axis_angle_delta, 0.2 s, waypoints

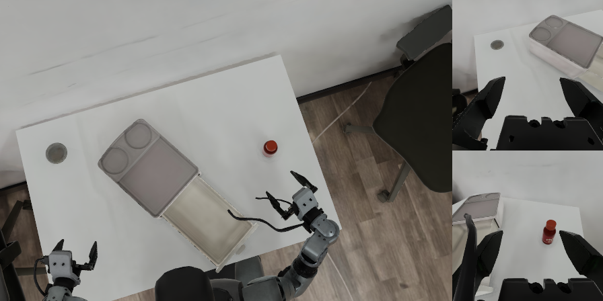R 241 -267 178, 86 42 -29, 41 -91 -9, 82. L 223 290 183, 78 -27 -57, -32 -95 1, 82. Camera 174 -109 1328, 17 -3 -99, -25 -97 -1

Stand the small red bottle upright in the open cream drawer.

right position: 0.5 -0.5 -0.6; rotation: -0.56 0.74 0.38 2.4
